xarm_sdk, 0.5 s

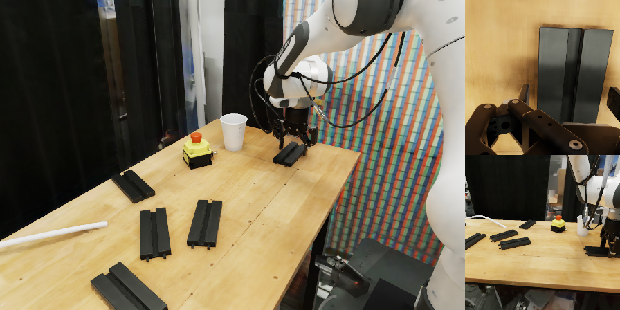R 530 -403 9, -1 1 -100, -99 -14 0, 84. Camera 66 455 508, 57 -67 -47, -76 -65 0
arm.set_servo_cartesian([529.6, -402.9, 9.5, 179.8, 0.8, -82.0])
arm.set_gripper_position(806)

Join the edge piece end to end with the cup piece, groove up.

arm.set_servo_cartesian([527.5, -357.4, 64.8, 180.0, 0.5, -78.6])
arm.set_gripper_position(850)
